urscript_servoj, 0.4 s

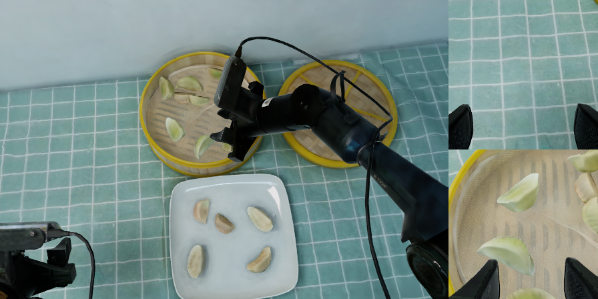R joints 18 119 -88 44 39 -76, 449 -30 116, 31 58 -76, 91 -42 5, 40. L joints -1 58 -34 -12 33 12, 264 268 173, 60 -7 -79, -11 -99 0, 64. Camera 149 8 773, 36 -5 -93, -14 -99 0
servoj([0.3222, 2.0730, -1.5397, 0.7608, 0.6774, -1.3201]) # right
rq_move(153) # right
servoj([-0.0148, 1.0131, -0.6015, -0.2015, 0.5725, 0.2110]) # left
rq_move(91) # left

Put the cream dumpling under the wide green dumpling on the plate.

servoj([0.2487, 2.2495, -1.7871, 0.8548, 0.7823, -1.5209]) # right
rq_move(152) # right
